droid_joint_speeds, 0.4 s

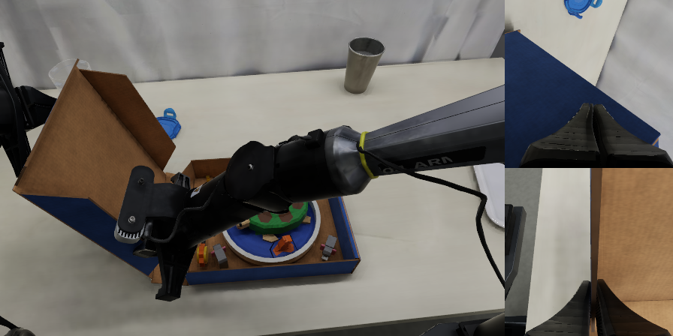R joints 65 109 -66 66 16 -82, 150 174 145, 3 74 -68, 100 -4 0, 2. L joints 30 76 -44 -67 59 -21, 319 278 254, 64 -52 -57, 72 15 67, 0. Camera -49 37 548, 63 -4 -78, -9 -100 -2

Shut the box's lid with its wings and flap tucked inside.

[0.00, 0.00, -0.02, -0.12, 0.01, 0.14, 0.87, -0.08, -0.02, 0.03, -0.04, -0.06, 0.00, 1.00]
